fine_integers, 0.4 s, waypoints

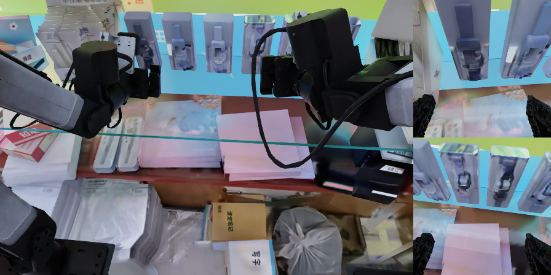R 361 -104 147, 84 12 -53, 14 -99 0, 93. L 413 227 85, 92 -5 -39, -7 -100 -3, 94. Camera -81 -4 539, 56 10 -82, 10 -99 -5
36135,-10374,14683,-26839,-1856,-14795,9296,41282,22729,8488,26066,-1167,17237,9368

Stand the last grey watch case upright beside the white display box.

36134,-10374,14683,-26829,-1852,-14803,9400,36460,21431,11835,27405,-1872,14547,9400
